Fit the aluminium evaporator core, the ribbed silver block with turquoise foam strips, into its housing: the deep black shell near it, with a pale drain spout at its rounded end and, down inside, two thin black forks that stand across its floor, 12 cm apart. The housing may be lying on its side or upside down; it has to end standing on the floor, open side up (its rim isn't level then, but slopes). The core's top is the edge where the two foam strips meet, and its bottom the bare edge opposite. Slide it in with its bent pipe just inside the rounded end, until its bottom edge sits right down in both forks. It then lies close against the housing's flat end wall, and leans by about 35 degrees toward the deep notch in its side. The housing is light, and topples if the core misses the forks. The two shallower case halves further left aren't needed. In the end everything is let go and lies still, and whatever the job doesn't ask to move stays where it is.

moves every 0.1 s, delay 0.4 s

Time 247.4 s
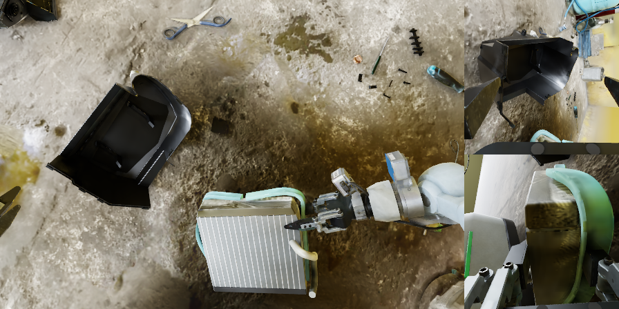C580 R548671238413544479525578557044e625557218 L428649253540544581539412528100e385535229

R506490496514494506490
R505493493513491502490
R505495492513488498490
R507497492513487495490
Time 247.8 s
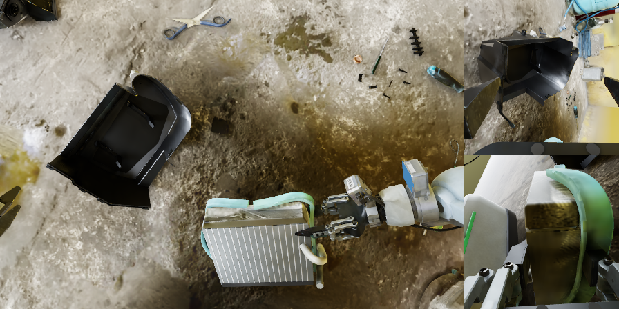C580 R551667235411541478512565575044e628555214 L428649253540544581539412528100e385535229

R509499492513487494490
R509500493513488495490
R507499494513489495490
R509501493514490494490
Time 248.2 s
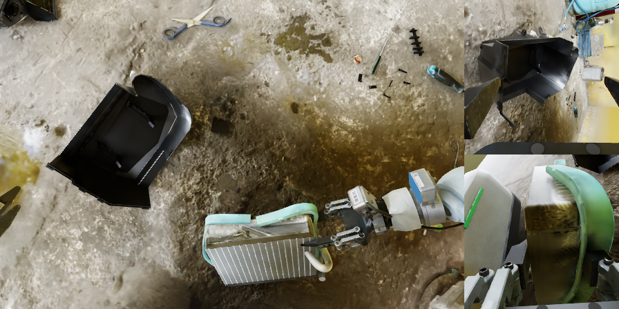C580 R553665230416546471498551586044e630551212 L428649253540544581539412528100e385535229

R508501494515490495490e511488481
R509501494515491495490e512489479
R508501495515492496490
R508502495514493496490
